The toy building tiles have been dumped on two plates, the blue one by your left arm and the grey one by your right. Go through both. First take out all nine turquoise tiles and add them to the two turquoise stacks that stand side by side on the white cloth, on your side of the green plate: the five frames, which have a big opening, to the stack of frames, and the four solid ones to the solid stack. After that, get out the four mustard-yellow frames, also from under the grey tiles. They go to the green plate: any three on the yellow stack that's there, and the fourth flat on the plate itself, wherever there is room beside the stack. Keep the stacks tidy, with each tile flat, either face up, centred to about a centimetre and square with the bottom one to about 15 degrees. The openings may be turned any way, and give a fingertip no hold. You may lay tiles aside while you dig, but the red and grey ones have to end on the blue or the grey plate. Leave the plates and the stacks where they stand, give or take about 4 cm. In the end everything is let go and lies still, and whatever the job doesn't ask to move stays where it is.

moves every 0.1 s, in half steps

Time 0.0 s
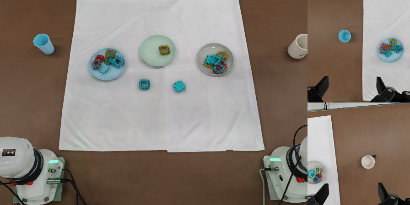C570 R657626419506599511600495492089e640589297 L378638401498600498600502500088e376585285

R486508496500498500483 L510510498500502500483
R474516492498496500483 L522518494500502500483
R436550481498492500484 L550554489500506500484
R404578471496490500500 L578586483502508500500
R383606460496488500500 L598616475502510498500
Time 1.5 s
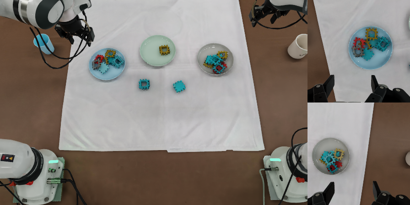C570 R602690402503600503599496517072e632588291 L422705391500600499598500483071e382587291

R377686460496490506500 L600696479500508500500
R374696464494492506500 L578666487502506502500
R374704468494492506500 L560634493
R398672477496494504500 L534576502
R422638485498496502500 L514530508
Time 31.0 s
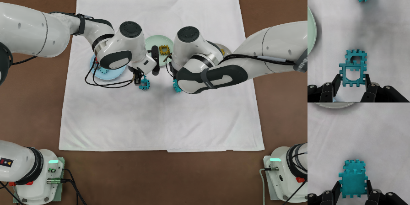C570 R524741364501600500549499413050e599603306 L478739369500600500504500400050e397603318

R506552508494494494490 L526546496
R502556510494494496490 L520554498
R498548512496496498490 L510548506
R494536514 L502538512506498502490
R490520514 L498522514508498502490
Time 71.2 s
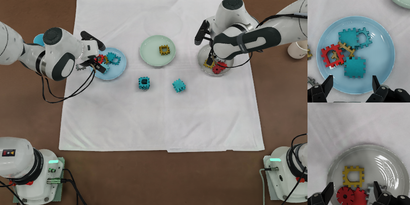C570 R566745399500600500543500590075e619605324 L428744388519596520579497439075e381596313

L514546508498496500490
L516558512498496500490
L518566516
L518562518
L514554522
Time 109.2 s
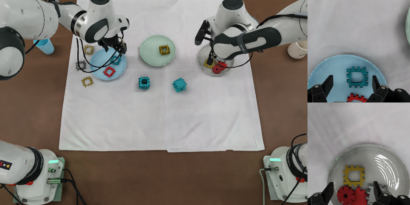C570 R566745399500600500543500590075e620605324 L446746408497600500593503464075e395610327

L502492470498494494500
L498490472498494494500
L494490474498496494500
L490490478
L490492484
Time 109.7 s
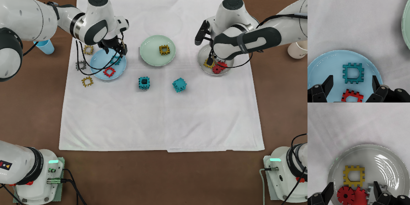C570 R566745399500600500543500590075e620605324 L447745405500600499594500466075e395608325

L492496494
L494500500
L498504504
L502506506
L504506504
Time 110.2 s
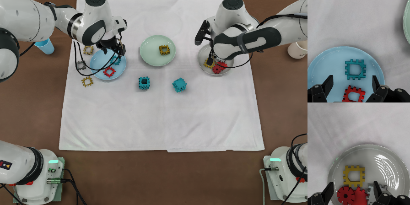C570 R566745399500600500543500590075e620605324 L445745404500600499594500466075e394607324

L506506504
L506506504
L506506504
L506506504
L506506504
L506504504
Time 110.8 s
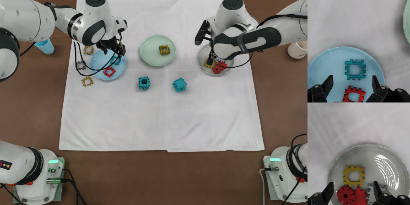C570 R566745399500600500543500590075e620605324 L445745404500600499594500466075e394607324

L506502504
L504500504
L502500504
hold
hold
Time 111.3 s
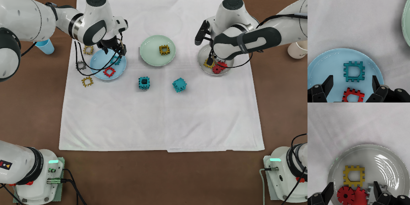C570 R566745399500600500543500590075e620605324 L446745405500600499594499466075e395607325

hold
hold
hold
L498520496498502502490
L498542492500506502490
L498554492500506502491
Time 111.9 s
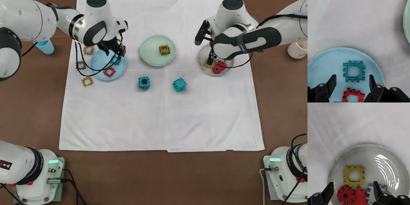C570 R566745399500600500543500590075e620605324 L446748404500600498594499465065e395608326

L500558496
L500548502
L498534506
L496522510504504504500
L494514512506504504500
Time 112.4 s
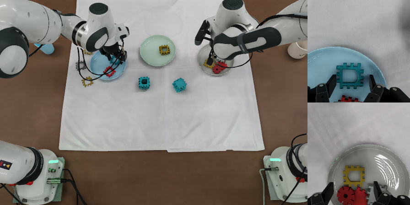C570 R566745399500600500543500590075e620605324 L447756402501600497594498465065e396612329

L494508512506504504500
L494504510506504504500
L492502510506504506500
L492502510506504506500
L492502510506504506500
L492502510506504506500
L492500508506504504465
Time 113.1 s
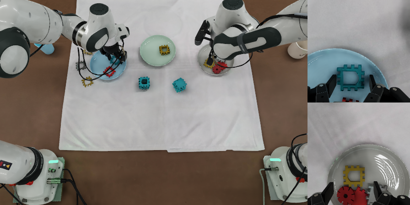C570 R566745399500600500543500590075e620605324 L446756403501600498593499464064e396613330

L496500506504502504465
L496496502502500502467
L498492500500498502479
L498476500500498500479
L498460498500498500479
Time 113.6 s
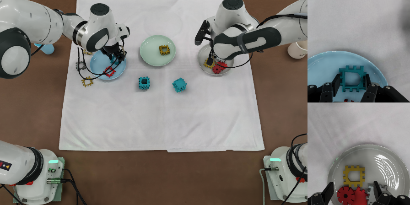C570 R566745399500600500543500590075e620605324 L446756404500600499593500462050e397612329

L496444496
L494430492
L508424472498492502490
L525424454496488500490
L565418411496476500490
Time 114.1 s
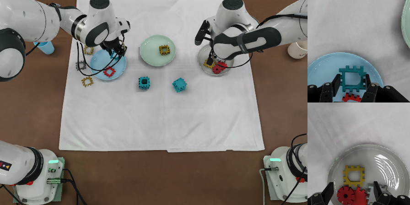C570 R566745399500600500543500590075e620605324 L449747405499600501593501465050e397608325

L598414371496466500490
L620420342496458498490
L626424328496454498490
L622444326494452498490
L614462330494450498490
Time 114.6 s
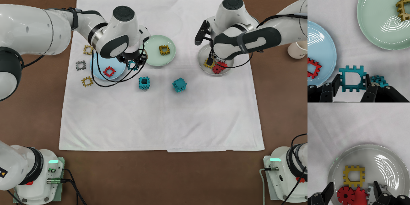C570 R566745399500600500543500590075e620605324 L474735381499600503599502487050e403602313

L586484363492458498490
L559498395492468498490
L523502434492478498490
L501500464492484498490
L490498480492488498490
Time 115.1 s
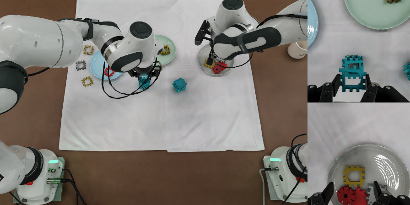C570 R566745399500600500543500590075e620605324 L485735367498600503600502500050e407601308

L490496484492490496490
L490496484492492496490
L492496482492492496490
L492494484494494498490
L494492486
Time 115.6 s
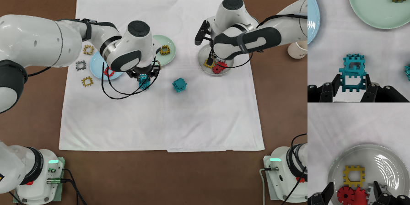C570 R566745399500600500543500590075e620605324 L484736367499600500600501505050e407600308

L496490488
L498490492
L498492496
L498496498
hold
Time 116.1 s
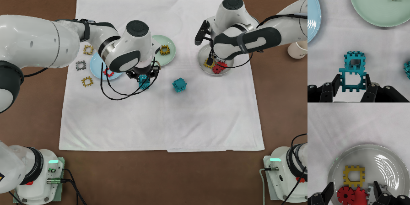C570 R566745399500600500543500590075e619605324 L484734365500600500600500505050e406600307

hold
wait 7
R500522500500500500490 L502518516
R498544498500500500490 L504534532502500502490
R498556498500500500491 L504548530
R496560502 L508558530
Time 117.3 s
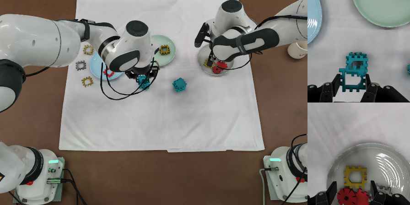C570 R567748398500600498543501590065e619606326 L483736366499600499600501505050e406600308

R496550506 L510554526
R496538510 L512548524
R496526510 L510532522506504502490
R496518510 L510518524506504502490
R498510510506500500500 L510508524508504502490
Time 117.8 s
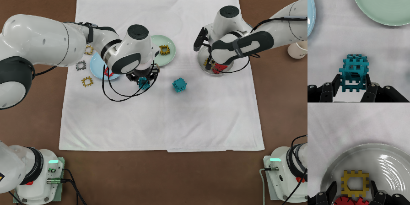C570 R566756398500600497542503591065e618610329 L483743366499600497600501506050e409604312

R498506508506500500500 L508506524508504502490
R498502508 L506506522508504502490
R498502508 L506508520508504502490
R498502506 L506510518506502502520
R498502506 L506514512504500500520
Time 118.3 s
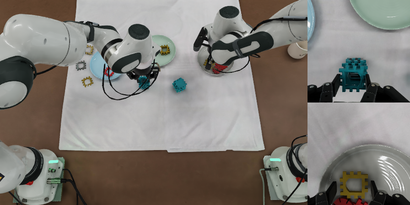C570 R566756398500600498542502591065e617610330 L483743368499600499600501504054e409604312

R498502504504502500465 L506510506502498500520
R500502500502502500465 L504504502502498500512
R500496498502502500465 L500488500
R502492498500500500480 L500476500
R502476498500500500480 L498460500
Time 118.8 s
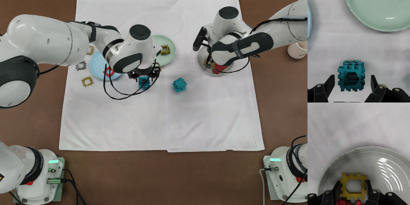C570 R566756399500600500542500591050e617610330 L484744369499600499600501503070e410605313

R504460498500500500481 L496446498
R504442496 L474444506502500502505
R504428494 L452448513502502504505
R484424498498494500490 L399456545504508504500
R466426498496488498490 L353466572508512504500
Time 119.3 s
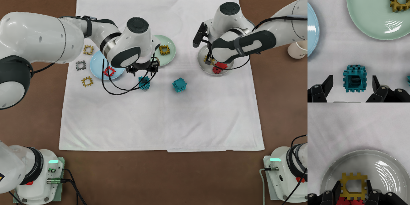C570 R565751401500600502542498591050e618608327 L483738374499600502600501502075e408603312

R410426515494474500490 L315478591510516506500
R364428532494460500490 L303484595512518504500
R325438550494448500490 L305490591512518504500
R305456561494444498490 L313496585512520504500
R301486569494442498490 L321502583512520504500
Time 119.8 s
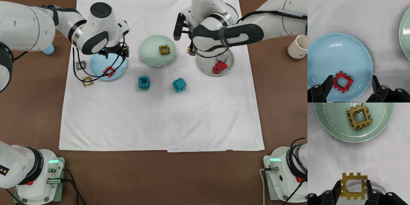C570 R538736407500600503518497598050e610613328 L446738398496599510599505490075e396600315

R301508577492442498490 L325506584512520504500
R341526568492452500490 L327514586512520504500
R377532560492464500490 L329522588512520504500
R429526543492476502490 L365530570510516504500
R466510530492486502490 L399534551508512502500
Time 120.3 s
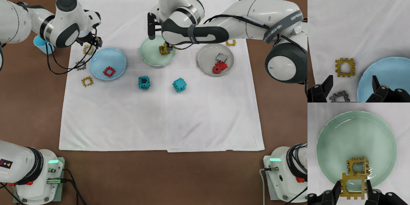C570 R514740415501600503496497600050e596633336 L416740415494598518598510480075e388601319

R490496518494490502490 L452526525504508500500
R500484508494492500490 L486514510
R500480500494492500490
R502480496494494500490 L504496500
R498486496494494502490 L504494498
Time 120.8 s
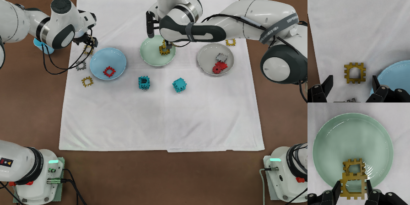C570 R512740418501600502493498600050e595637338 L410744419494598520597510477075e386603323

R500494496496496502490 L502494496
L502496496
R502504498 L498496496
R500504498 L496496496
R498504496 L496496496
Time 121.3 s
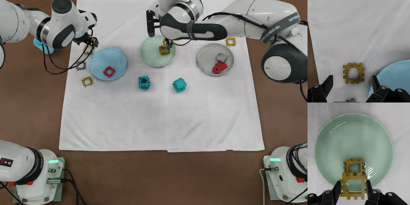C570 R513739418501600501491499600050e595637338 L411744419495598520597510477075e386603323

R498502496 L496496496
R496502496 L496496496
L498496496
L498496496
L500498494
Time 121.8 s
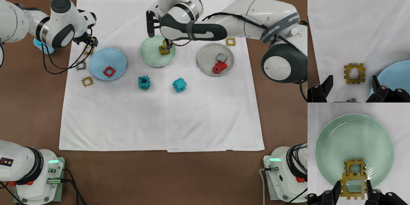C570 R512739417501600500491500600050e595637338 L410744419495598520597510477075e386603322

L500500494
L500500494
L498500496
hold
hold
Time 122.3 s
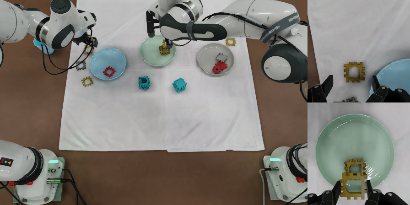C570 R512739417501600500491500600050e595637338 L410744418495598520597510477075e386603322

hold
hold
R486516500498502500490 L500522506494498502490
R472530500496504502490 L500542512490498502490
R472544502 L500556514490498502491
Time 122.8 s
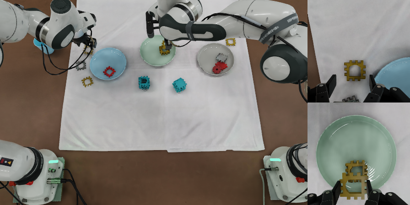C570 R511741416500600499492501600050e595639338 L409745417494598518597510477065e386603323

R476550504 L502564522492498500500
R484546506 L506560524
R490536510 L508552524
R492518512 L510542524
R492506514 L510534524
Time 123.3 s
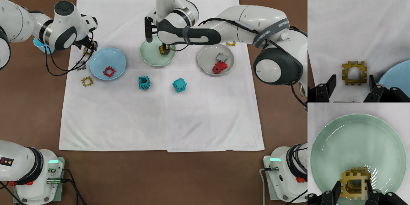C570 R510749415499600496493504600050e593644339 L409752418493599515597510477065e386607327

R492498514 L508526522
R492496512 L508522522
R494498510 L508518520
R494500510 L508518520
R496500508 L506518520
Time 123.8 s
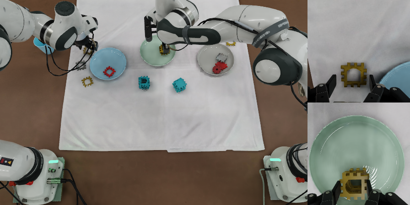C570 R509748416499600497493503600050e593645339 L409752418493599515597510477065e386608328

R496502508 L506518518
R498502506 L506516516500500498465
R500502504 L506512512500500498465
R502504502500502498520 L504502508500500500466
R502506500500500498520 L502492504500500500480
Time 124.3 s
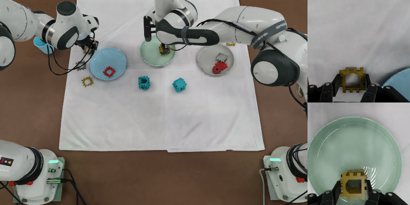C570 R508749417499600498493502600053e592646339 L410754421494599516597510477050e387610330

R502502500500500498520 L502478500500498500480
R502498498500500498513 L500468496500498500480
R504486498 L500456494
R504476498 L498446488
R506462498 L518440482496496500490
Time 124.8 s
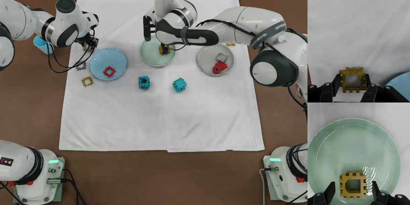C570 R507748418499600499493501600070e592646339 L410751423494598518597510477050e387609329

R508448496 L540440477494496498490
R532448494498500496505 L596438471492490496490
R556450495496500496505 L644438468490486494490
R618460502496500496505 L680440467490480494490
R676468504496500496500 L698444467490478494490
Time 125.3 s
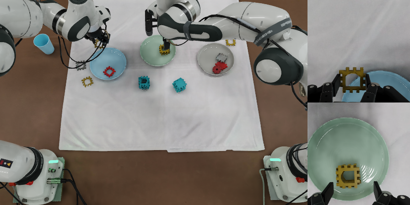C570 R512742422499600500495500600075e595642339 L431742421497599514598506481050e392608326

R720478507 L700454471490476494490
R742480501496496496500 L696466477490476494490
R744484489496496496500 L692480483488474496490
R734488479496496498500 L690490487488474496490
R724494475498494498500 L694496489488474494490
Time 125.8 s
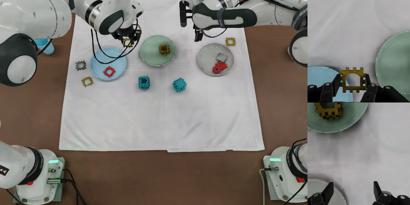C570 R552741432500600501497499600075e614626341 L468735417499600510600502491050e405614326

R718500477498494500500 L698500491488474494490
R716506479 L700504489488476494490
R714510481 L702508491488476496490
R672512476498496500500 L666512492490478496490
R628512472 L632516496492482496490
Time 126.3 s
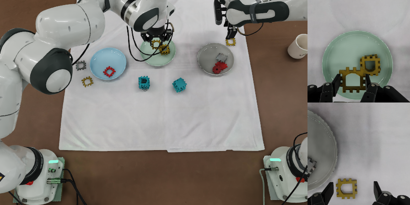C570 R591745436501600501498499600075e629619340 L501736414501600505600499502050e419631330

R567504463498494500500 L580514501494486498490
R523496458498492502500 L540504503494490498490
R503490458498492502500 L516494500496490498490
R499486460498492502500 L508486496496492500490
R503486462498492500500 L506482488496492500490
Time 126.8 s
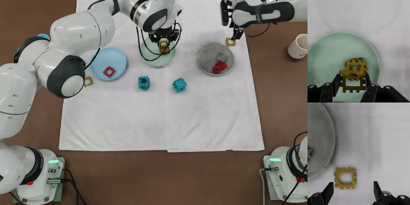C570 R596747436501600502498499600075e632618340 L508739416502600504600497505050e424641331

R503486462498492500500 L506484486496494500490
R505490462496494500500 L506488486496494500490
R505496464 L504492488
R504506468 L502496490
R504512478 L500498494
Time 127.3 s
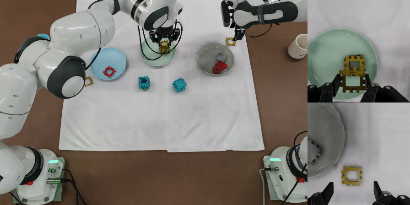C570 R596744432501600501495499600075e632615337 L509738414503600502600497508050e424641331

R504514490
R502510500 L496498500
R500506506 L496498502
R498504508 L496498502
R496504508 L496498502
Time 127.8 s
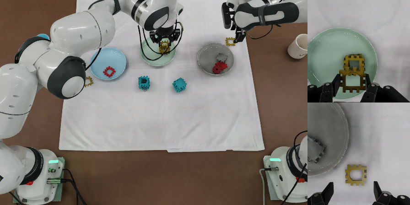C570 R597745431501600500495500600075e632614337 L509738414503600502600497508050e425641331

R494504508 L496498502
R496504508
R496504508
R498504508
R498504508
R498502508
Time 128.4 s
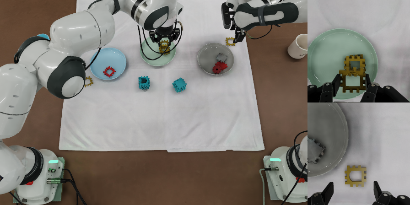C570 R597745431501600500495500600075e632614337 L509737415502600502600498508050e425641331

R498502506
hold
hold
hold
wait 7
R500520496502500498490 L500514512498500498490
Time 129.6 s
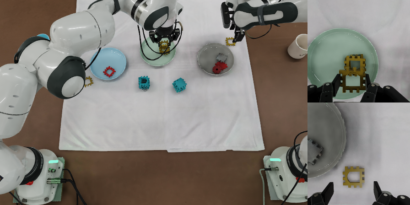C570 R596745432501600500495500600075e632616338 L509738414502600502600498508050e425641331

R498542494502500498490 L502530522494500496490
R498554494502500498491 L502544522494500496490
R500562498 L506554524
R506552502 L510554522
R508540506506500496500 L512548518
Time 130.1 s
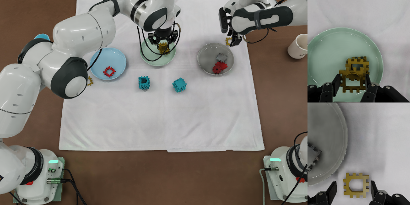C570 R595753430499600498495502600065e632619340 L507743415502600499600498509050e425645332

R508526508506500494500 L514532518
R508518510506500494500 L514518518
R508512510506500494500 L516510518502502494490
R508508512506500496500 L516506518502502494490
R508506512506500496500 L516508518
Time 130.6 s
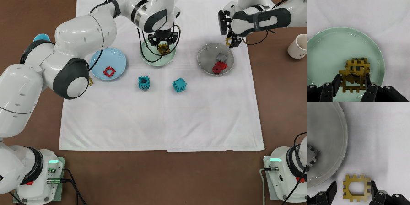C570 R595756430500600498495502600065e632620341 L507745415502600498600498509050e425647333

R508506512506500496500 L514508516
R508506512506500496500 L514510516
R508506512506500496500 L512508512
R506506508506502496465 L510504508
R504504504504502496465 L506498504
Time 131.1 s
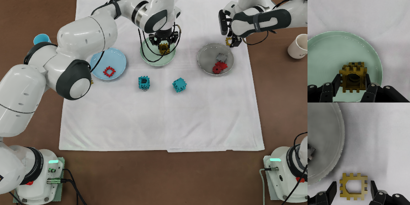C570 R596756431501600501494499600057e632620341 L509747417504600499600496508050e426650333

R500498500502502498465 L504498500500500500520
R498492498500502498480 L500500498500500500520
R500478498500502500480 L498498498500500500520
R502464498500502500480 L496498496500500502512
R502452496 L496488496
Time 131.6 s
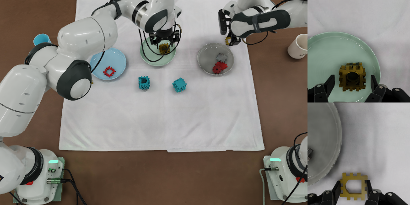C570 R596756432501600502495498600050e631620341 L509747418505600499600496508070e426651333

R502440494 L494478496
R482436486 L494464496
R460434475 L492450494
R403428463494500500490 L468450482498498504505
R355422454494500500490 L444454469496496504505
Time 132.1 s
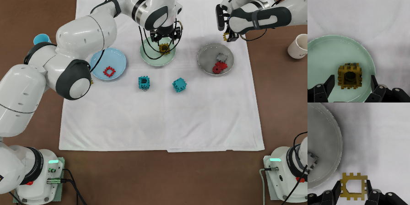C570 R591748433501600504495496600050e630617339 L511743419506600501599494508070e426650333

R319424449492500500490 L399466447496492506505
R365442458494500500490 L391476438496492506500
R365448462494500500490 L349480414496488508500
R424464475494502502490 L371482416496490508500
R402466475492502502490 L341482400496486508500
